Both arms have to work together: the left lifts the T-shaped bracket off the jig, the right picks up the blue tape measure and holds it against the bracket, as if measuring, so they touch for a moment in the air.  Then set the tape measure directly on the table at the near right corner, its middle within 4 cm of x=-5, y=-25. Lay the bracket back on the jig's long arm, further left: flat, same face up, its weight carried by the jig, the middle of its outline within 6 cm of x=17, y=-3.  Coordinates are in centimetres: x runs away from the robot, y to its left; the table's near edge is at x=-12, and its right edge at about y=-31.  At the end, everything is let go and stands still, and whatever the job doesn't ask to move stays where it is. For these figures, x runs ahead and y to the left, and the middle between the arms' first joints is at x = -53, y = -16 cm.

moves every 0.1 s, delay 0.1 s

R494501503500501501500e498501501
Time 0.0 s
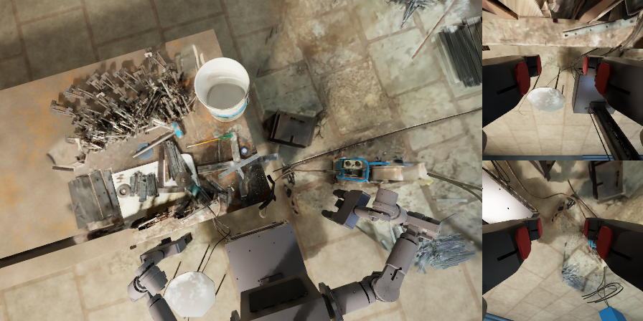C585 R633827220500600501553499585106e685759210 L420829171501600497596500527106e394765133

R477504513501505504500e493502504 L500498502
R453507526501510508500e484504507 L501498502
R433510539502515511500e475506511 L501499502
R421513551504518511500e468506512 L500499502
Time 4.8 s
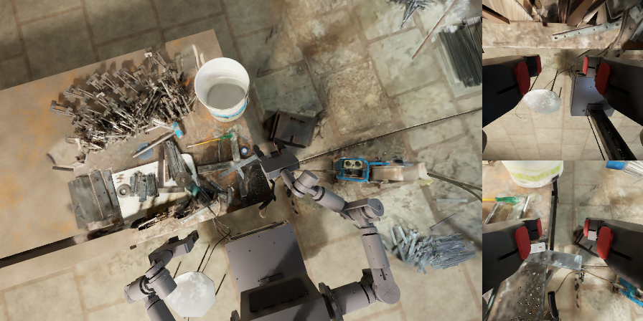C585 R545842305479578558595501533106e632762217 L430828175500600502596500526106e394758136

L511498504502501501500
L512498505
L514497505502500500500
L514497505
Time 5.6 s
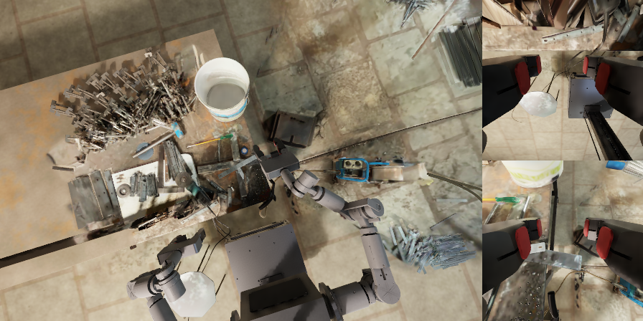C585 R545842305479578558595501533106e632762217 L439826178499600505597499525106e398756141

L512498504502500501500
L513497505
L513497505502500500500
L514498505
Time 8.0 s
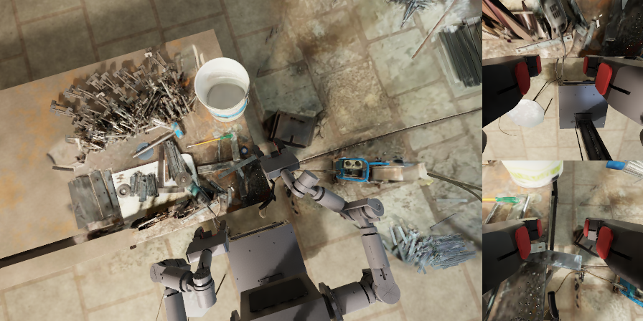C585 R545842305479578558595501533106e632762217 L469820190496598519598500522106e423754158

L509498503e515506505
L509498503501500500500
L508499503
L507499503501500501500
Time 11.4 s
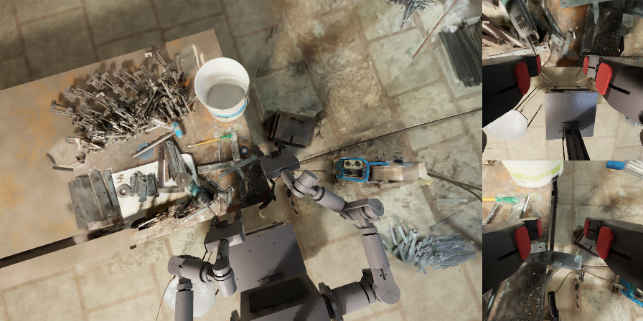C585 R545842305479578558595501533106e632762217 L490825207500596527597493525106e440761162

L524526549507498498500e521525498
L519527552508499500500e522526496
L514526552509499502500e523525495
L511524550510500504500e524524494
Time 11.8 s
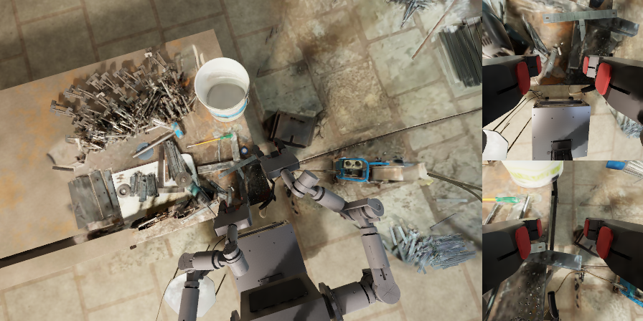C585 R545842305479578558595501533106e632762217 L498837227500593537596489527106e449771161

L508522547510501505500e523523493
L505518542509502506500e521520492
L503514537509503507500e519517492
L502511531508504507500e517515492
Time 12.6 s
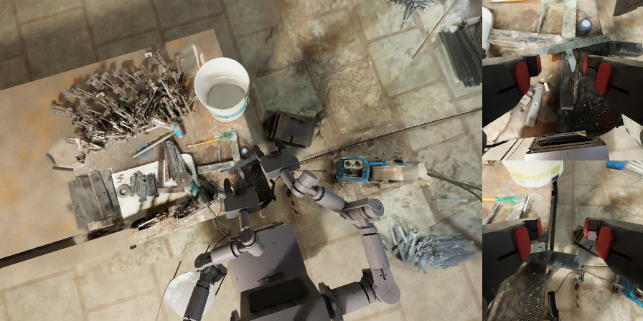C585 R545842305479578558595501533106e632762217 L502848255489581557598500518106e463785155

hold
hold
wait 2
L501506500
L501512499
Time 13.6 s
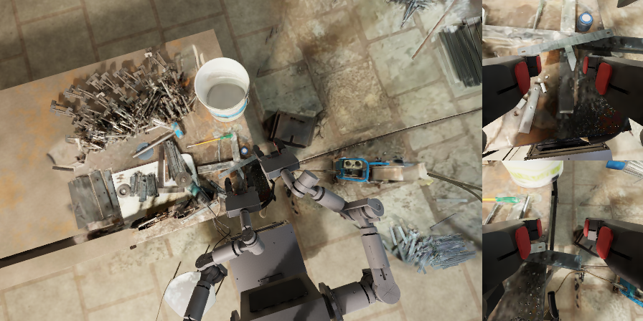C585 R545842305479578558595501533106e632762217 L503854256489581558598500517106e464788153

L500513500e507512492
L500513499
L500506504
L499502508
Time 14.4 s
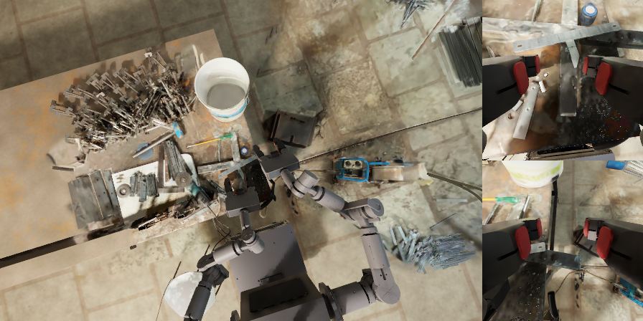C585 R545842305479578558595501533106e632762217 L502859255489581558598501518106e465792151

hold
L500500501
L500500502
hold
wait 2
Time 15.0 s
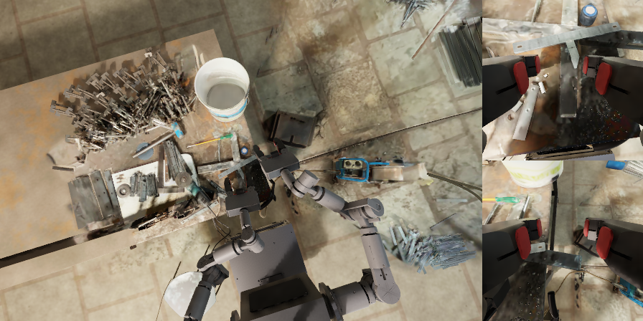C585 R545842305479578558595501533106e632762217 L502859256489581558598501518106e465791151

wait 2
L500498502
L499496504
L499497506
L499499508
L499500508
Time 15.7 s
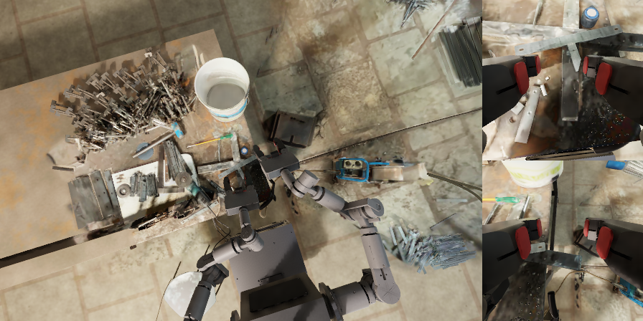C585 R545842305479578558595501533106e632762217 L501858258489581558598501518106e464790152

L499500507
L499500506
L500500506
L499500506
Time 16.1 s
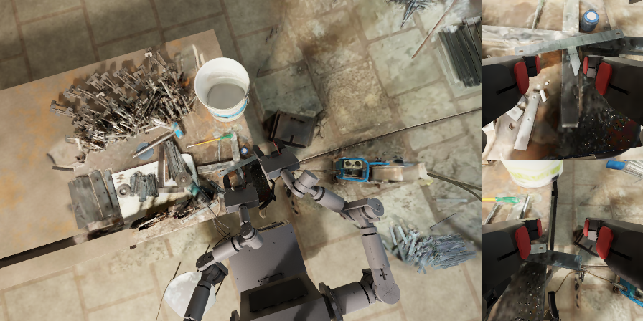C585 R545842305479578558595501533106e632762217 L500858261489581558598501518106e464788154

L499500505
L500499504
L500499504
L500500503
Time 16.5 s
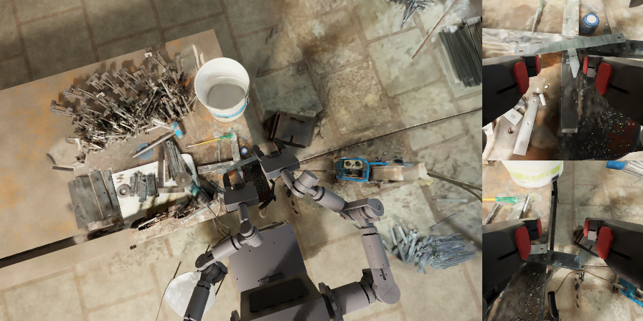C585 R545842305479578558595501533106e632762217 L500858263489581558598501518106e464786155

L500500502
L500500502
L500500503
L500501503
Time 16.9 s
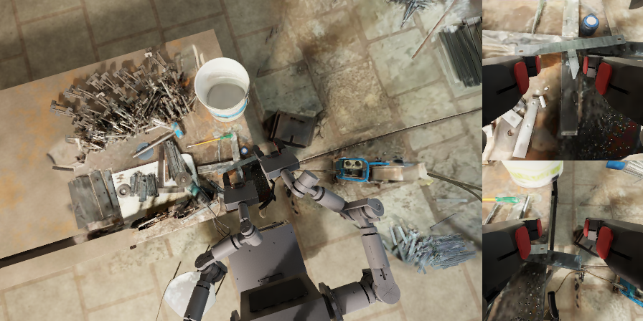C585 R545842305479578558595501533106e632762217 L500858264489581558598501518106e464784156

L500500502
L500500502
L500500502
L500500502
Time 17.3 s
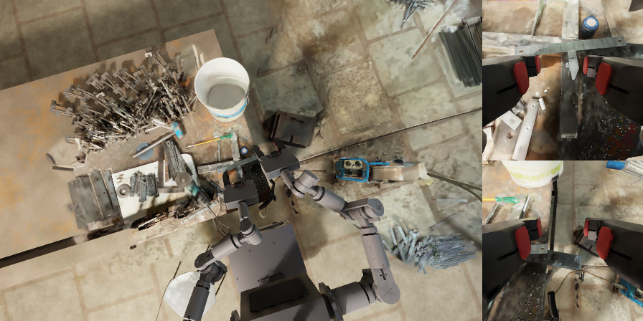C585 R545842305479578558595501533106e632762217 L500858265489581558598501518106e463783156

L499500502
L500500502
L500500502
L499500502
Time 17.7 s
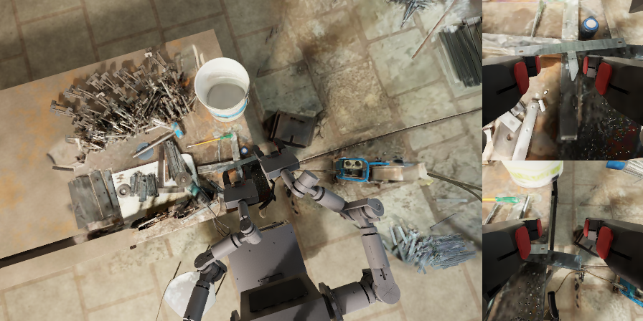C585 R545842305479578558595501533106e632762217 L500858266489581558598501518106e463782157

L500500502
hold
hold
hold
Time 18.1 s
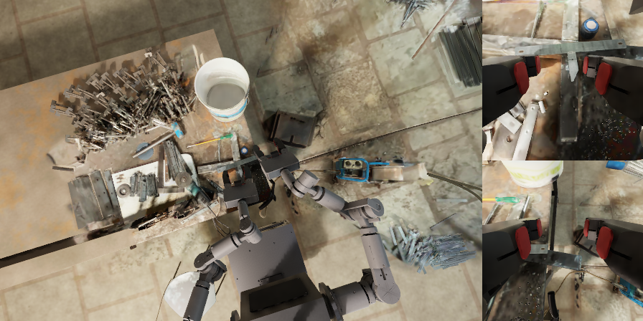C585 R545842305479578558595501533106e632762217 L499858267489581558598501518106e463781157

hold
L500500501
L500500502
hold
L499500501
L500500502
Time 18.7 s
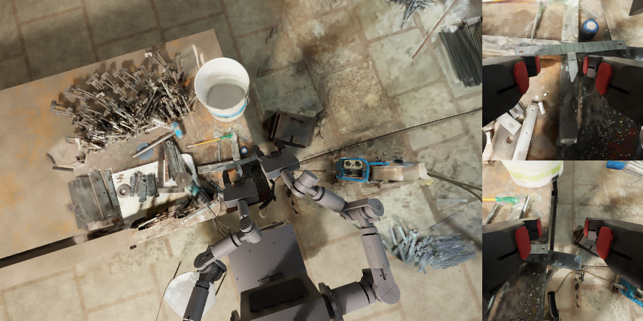C585 R545842305479578558595501533106e632762217 L499858267489581558598501518106e463781157

hold
L500500502
L499500502
hold
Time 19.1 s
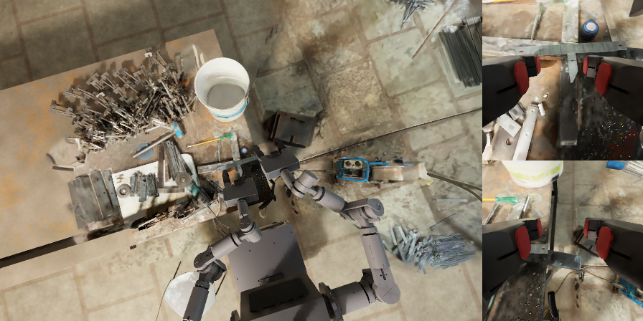C585 R545842305479578558595501533106e632762217 L499858268489581558598501518106e463780158

L500500502
L500500502
hold
L499500502
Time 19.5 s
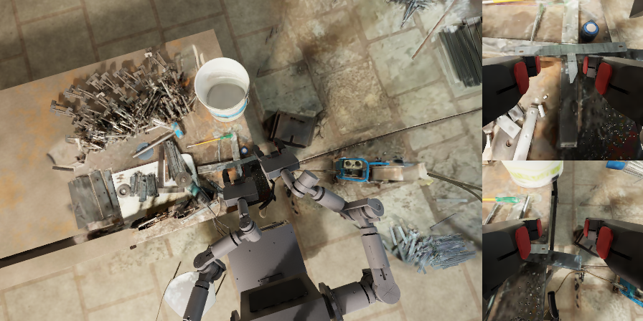C585 R545842305479578558595501533106e632762217 L499858269489581558598501518106e463779158

L500500503
hold
L500500501
L500500501
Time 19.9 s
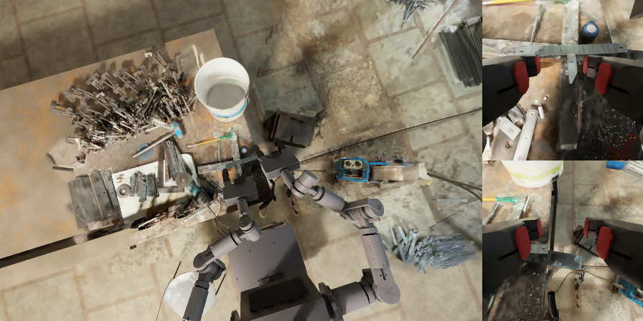C585 R545842305479578558595501533106e632762217 L499858270489581558598501518106e463778159

L500500502
L500500500
L500500500
hold
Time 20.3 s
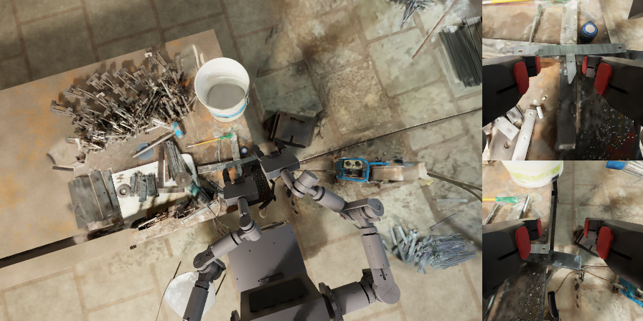C585 R545842305479578558595501533106e632762217 L500857270489581558598501518106e463777159

hold
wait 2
R501504499
R502508498
R502510497
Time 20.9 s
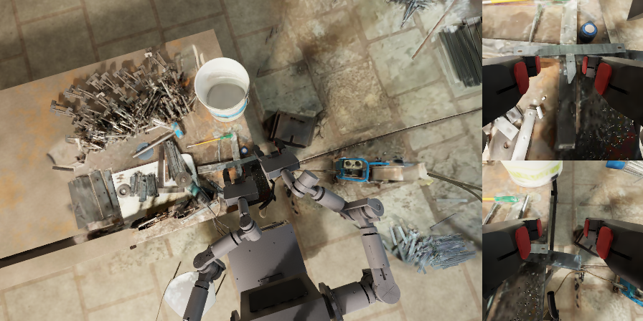C585 R546844305480579558595501532106e632762217 L500858270489581558598500518106e463777159

R501509497
R502508498
R502506499
R501506498
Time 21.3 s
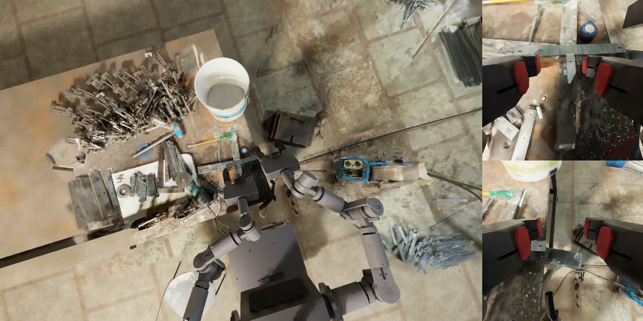C585 R546847304480579558595500532106e634764217 L500858270489581558598500518106e463777159

R501506498
R501505499499499500500
R501504499
R501504499
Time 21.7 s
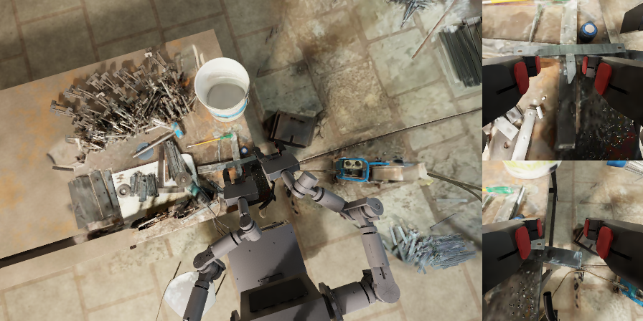C585 R547849304479579558594500533106e634765217 L500858270489581558598500518106e463777159

R500504500
R500504500
R500503499
R501503500
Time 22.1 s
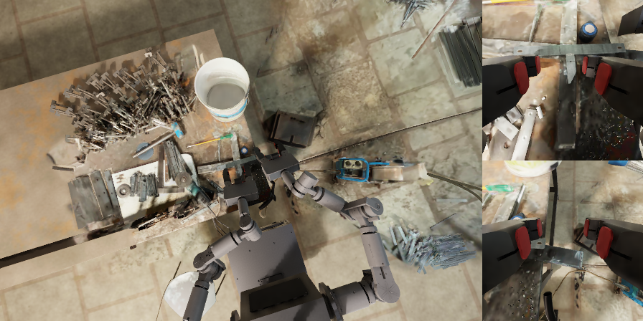C585 R546850303479579557594501533106e635766217 L500858270489581558598500518106e463777159

R500503500
R500502500
R500502500
R500502500
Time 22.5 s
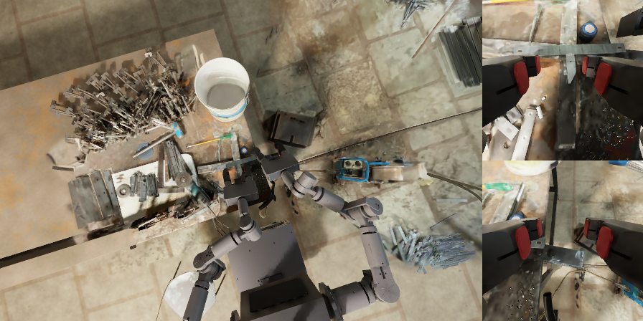C585 R546851303479579557594501534106e635767216 L500858270489581558598500518106e463777159

R500503500
R500503500
R500502500
R500502500
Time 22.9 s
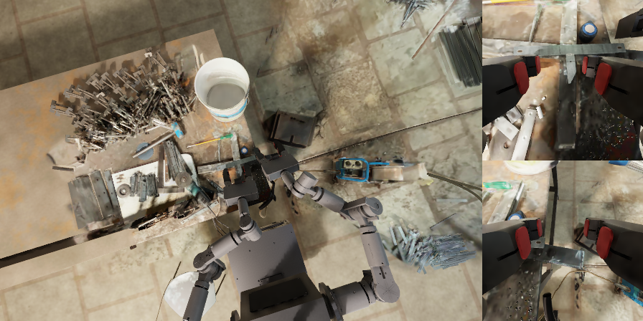C585 R546852303479579557594501534106e635767216 L500858270489581558598500518106e463777159

R500503499
R500503499
hold
hold
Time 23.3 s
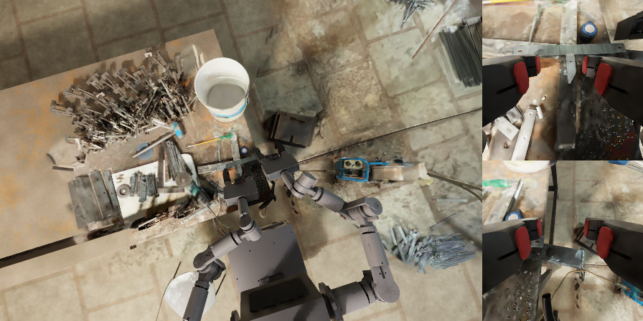C585 R547853303479579557594501533106e635768216 L500858270489581558598500518106e463777159

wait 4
R501500499
R501500498
R501500497
R500500497
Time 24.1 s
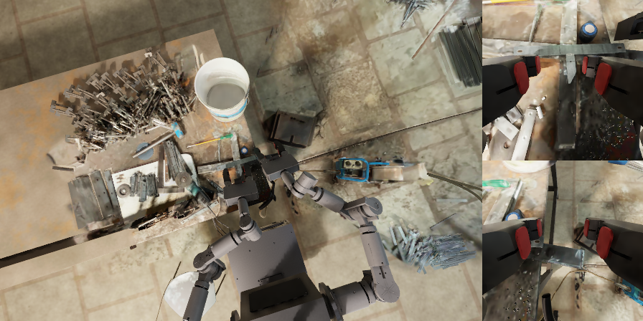C585 R547854303479579558594501533106e635768216 L500858270489581558598500518106e463777159

R501500498
R501500498
R501500498
R500500497
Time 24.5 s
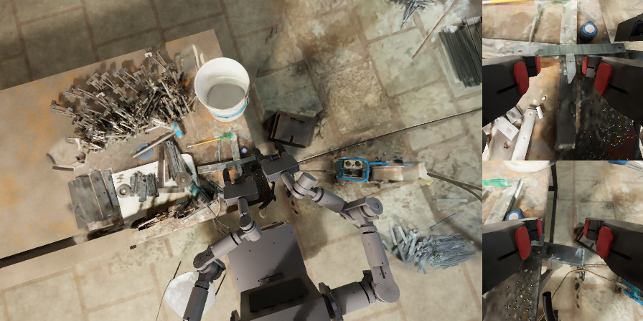C585 R547853302479579558594501533106e636768216 L500858270489581558598500518106e463777159

R500501497
R501501498
R501500498
R501500497
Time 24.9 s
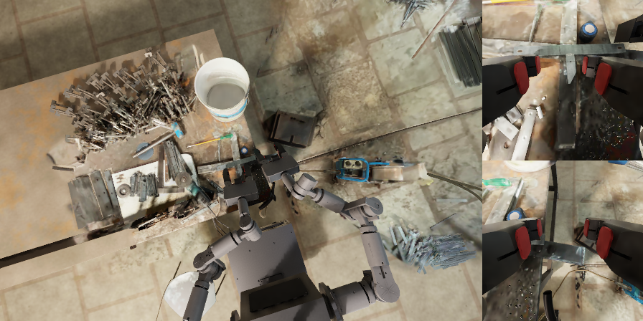C585 R547853301479579558594501533106e636768216 L500858270489581558598500518106e463777159

R501500497
R501500498
R501501498
R501501498
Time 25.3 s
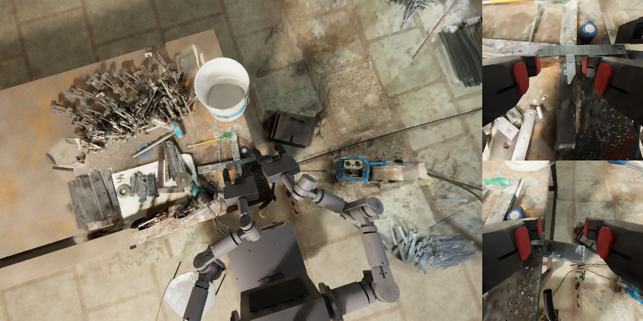C585 R547853300479579558594501533106e637768216 L500858270489581558598500518106e463777159

R501500497
R500500497
R500501497
R501501498
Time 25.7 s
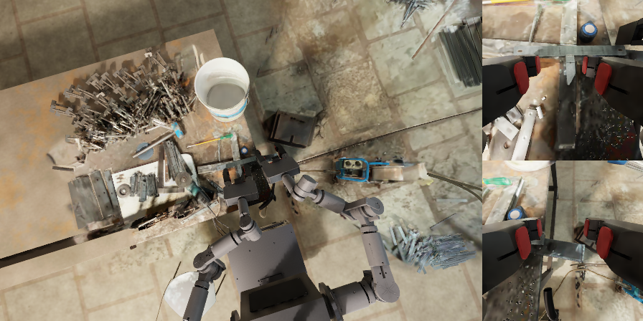C585 R548853299479579558595501533106e637768216 L500857270489581558598501518106e463777159

R501500498
R501500497
R501501497
R501501498
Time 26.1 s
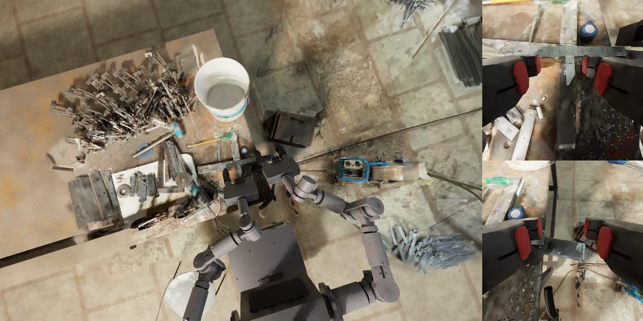C585 R548853299479579558595501533106e638768216 L500857270489581558598501518106e463777159

R500500498
R501500497
R501501497
R501501498
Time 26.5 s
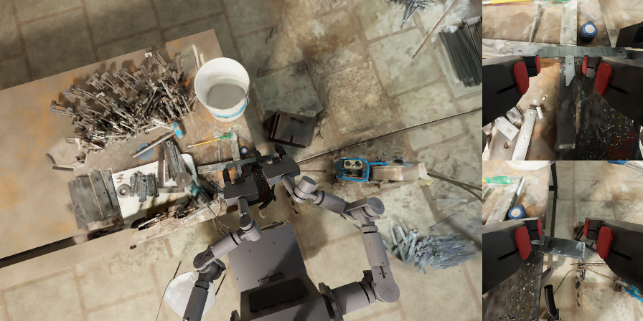C585 R548853298479579558595501533106e638768216 L500857270489581558598501518106e463777159

R501501497
R500501497
R501501498
R501500497
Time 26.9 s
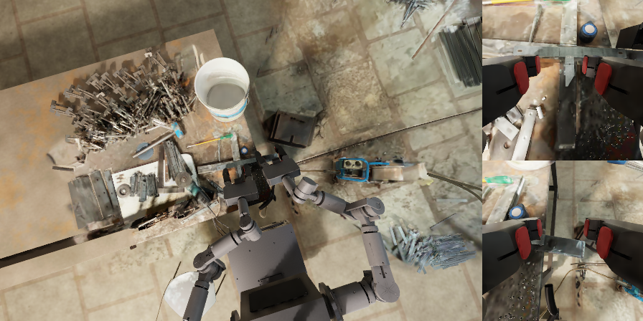C585 R548853297479579558595501532106e638768216 L500857270489581558598501518106e463777159

R501501497
R501501497
R501500497
R501501498
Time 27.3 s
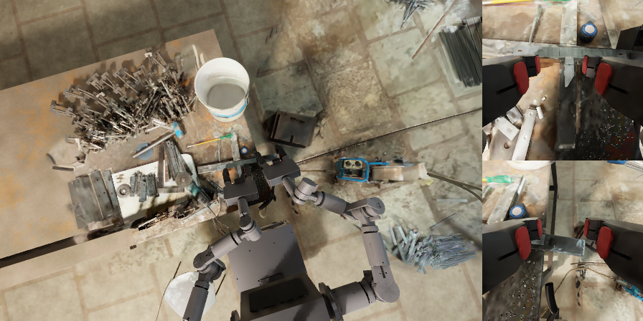C585 R548853296479579558595501532106e639768217 L500857270489581558598501518106e463777159

R500501498
hold
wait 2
R502498500 L497495498499500500500
R503495501 L494490497
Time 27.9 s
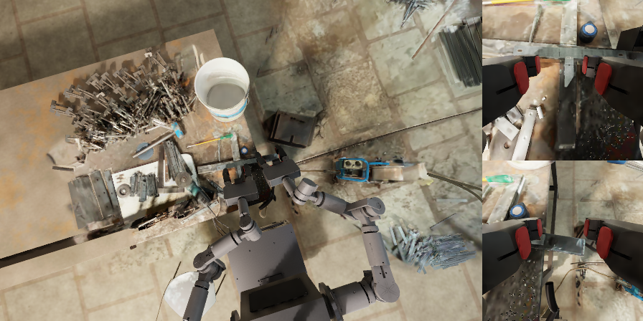C585 R548853296479579558595501532106e639768217 L500857270489581558598500518106e463777159

R503494501500499498500 L493488497498500500500
R503493501 L493488497497500500500
R504492502 L494487496e501498500
R504493502 L493487496498500499500e500500500
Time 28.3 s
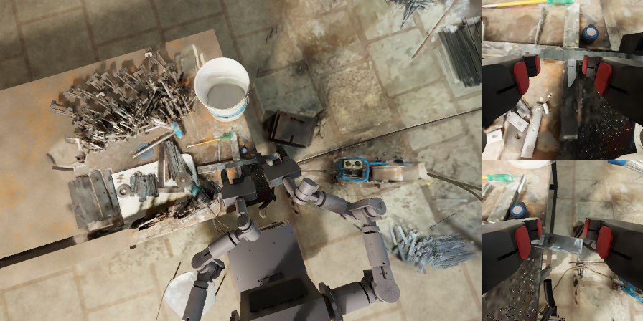C585 R549851296480579557594500534106e639767217 L497853268489583555598501518106e462774160

R502496502 L496493497
R503497500501499499500 L492497498497500500500
R505498499501498498500 L488498497496500500500
R506498500500498498500 L487497496496500499500
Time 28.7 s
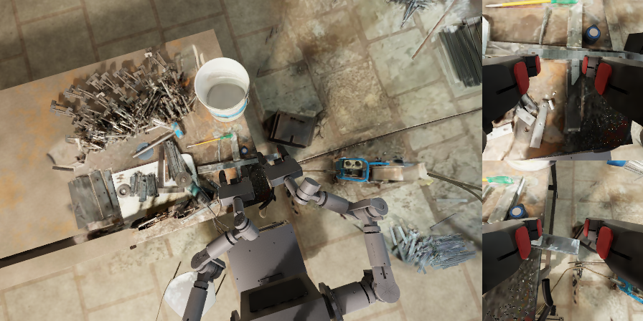C585 R551849296480579558594499534106e640766217 L494850267490585552598501517106e461773160

R506498500500499498500 L487497496496500499500
R505497499500499498500 L486498496496500499500
R505497499500499498500 L488498497496500499500
R505498500500499498500 L490498497497500500500
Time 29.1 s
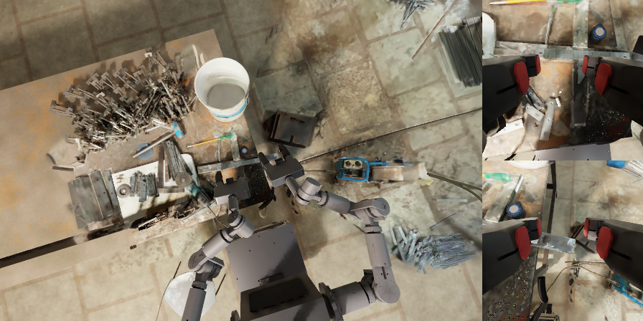C585 R553848296481580558593496536106e641765218 L490849265492588547599500517106e459770161

R504500500501499498500 L491498498497500500500
R503500499 L491500498
R503500499500499499500 L492501498498500499500
R503500500 L493501498498500499500
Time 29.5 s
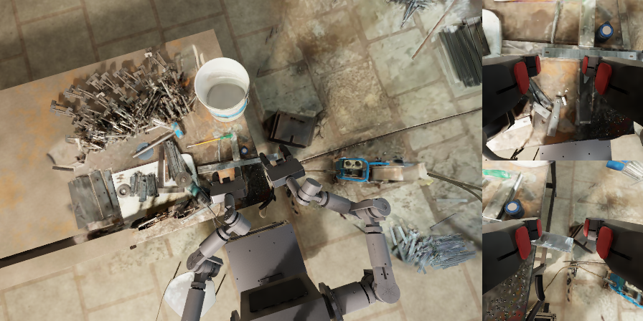C585 R555848296482580558593494537106e642764218 L486849264492590544599500517106e457767162

R503501499500499499500 L494500498498499500500
R502501499 L494500499498499500500
R502500499500499499500 L495500499
L496500499498501500500
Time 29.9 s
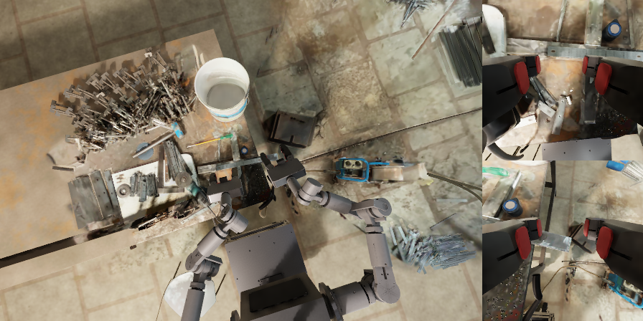C585 R556848295482580558592493538106e642764218 L482849263492591541598501519106e457765162

R502500500 L495501499
R502501500500499499500 L496500499
L498500499499500499500
R501500499 L497500500
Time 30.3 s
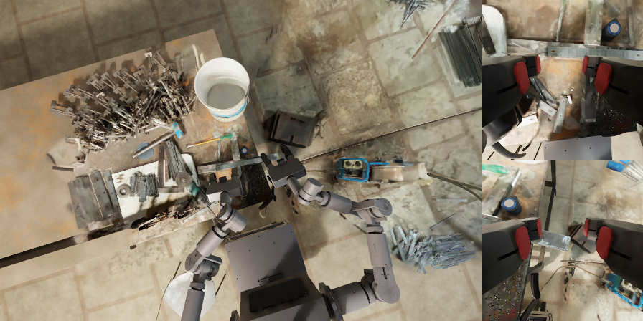C585 R556848295483580557592492539106e643764218 L481849263493592539598500517106e456764163

L497500500
L497500499
R501500500 L497500499499500500500e499493501
R501500499500499499500 L497501500e500491502
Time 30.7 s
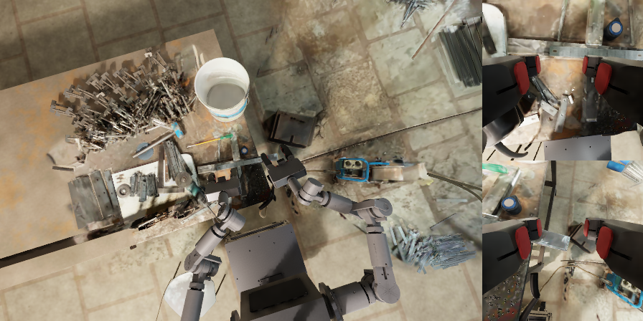C585 R557848295483580557591491540106e643764218 L480849263493592539598500517106e456764163

L498500500
R501500500 L498500499499500500500
L497500499
L497500500
